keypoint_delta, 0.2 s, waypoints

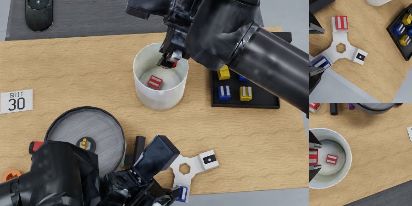R 25 706 409, -32 95 5, 19 1 98, 28. L 19 787 148, 48 82 32, 66 -9 -75, 57. Camera 895, 0 92 39, 100 0 0

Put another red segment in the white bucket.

R496500504510501528500500474 L520498496490509506469512496
